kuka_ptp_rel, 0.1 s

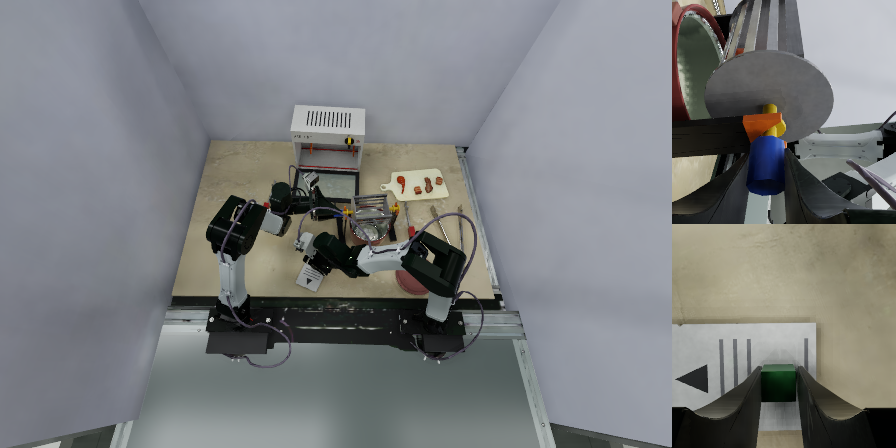R joints 64 106 50 11 -2 -4, 193 79 26, 29 65 -70, 92 -40 1, 22. L joints -21 117 49 69 63 -81, 322 2 159, 11 -99 0, -15 -2 99, 23. Camera -156 20 979, 47 -1 -88, 1 -100 2

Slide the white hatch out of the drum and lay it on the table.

R: GRIP(0.0)
L: GRIP(0.0)
